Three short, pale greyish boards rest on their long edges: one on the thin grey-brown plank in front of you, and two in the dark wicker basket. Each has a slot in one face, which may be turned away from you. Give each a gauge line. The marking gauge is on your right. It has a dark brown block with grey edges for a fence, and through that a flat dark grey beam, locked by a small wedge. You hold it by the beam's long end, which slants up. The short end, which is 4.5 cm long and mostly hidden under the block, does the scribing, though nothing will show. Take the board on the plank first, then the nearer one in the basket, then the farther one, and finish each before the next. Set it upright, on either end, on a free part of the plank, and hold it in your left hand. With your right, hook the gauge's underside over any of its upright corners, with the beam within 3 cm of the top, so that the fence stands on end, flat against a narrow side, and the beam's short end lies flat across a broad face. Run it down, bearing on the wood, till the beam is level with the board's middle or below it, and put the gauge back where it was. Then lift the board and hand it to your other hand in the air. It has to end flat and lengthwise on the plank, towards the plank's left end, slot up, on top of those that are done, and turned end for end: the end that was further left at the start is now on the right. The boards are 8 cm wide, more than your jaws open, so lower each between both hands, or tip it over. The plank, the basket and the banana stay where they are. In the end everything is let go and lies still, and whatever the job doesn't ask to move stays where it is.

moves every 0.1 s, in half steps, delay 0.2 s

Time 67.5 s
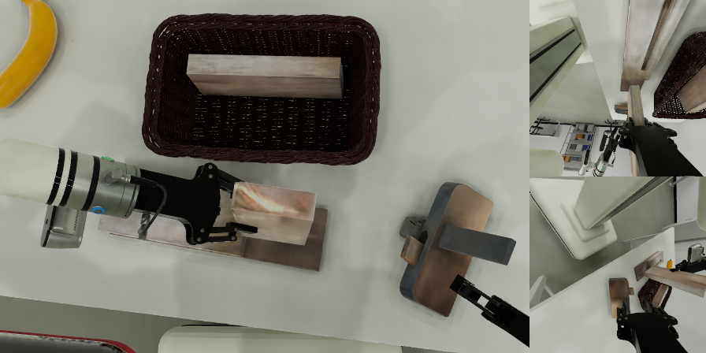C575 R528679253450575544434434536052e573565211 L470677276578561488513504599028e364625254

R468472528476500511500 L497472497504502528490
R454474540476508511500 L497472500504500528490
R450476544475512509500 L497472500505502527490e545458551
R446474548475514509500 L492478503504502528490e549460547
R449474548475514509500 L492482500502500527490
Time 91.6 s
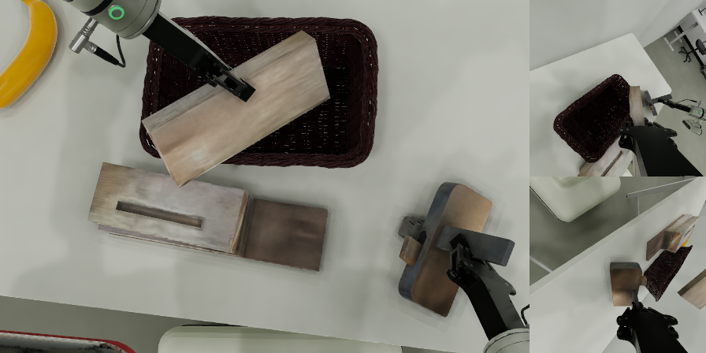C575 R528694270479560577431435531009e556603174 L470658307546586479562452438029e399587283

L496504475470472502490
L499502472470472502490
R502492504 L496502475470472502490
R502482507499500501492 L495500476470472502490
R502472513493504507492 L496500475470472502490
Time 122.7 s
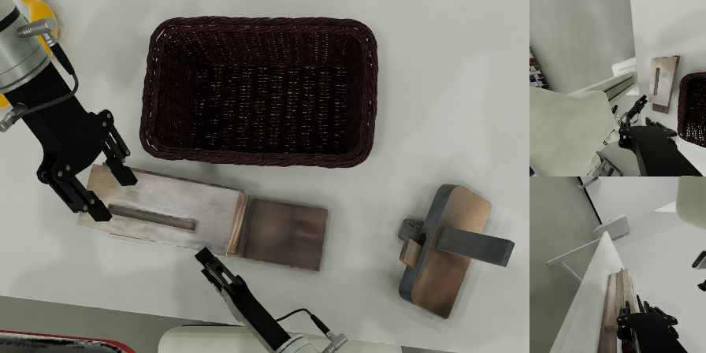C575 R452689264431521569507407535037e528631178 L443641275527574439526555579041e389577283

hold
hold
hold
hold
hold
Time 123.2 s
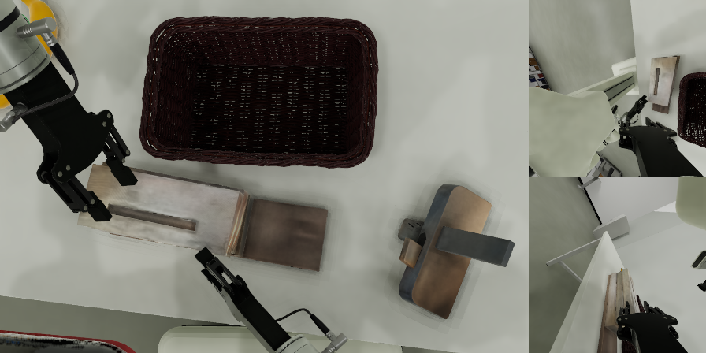C575 R452689264431521569507407535037e528631178 L443641275527574439526555579041e389577283

done
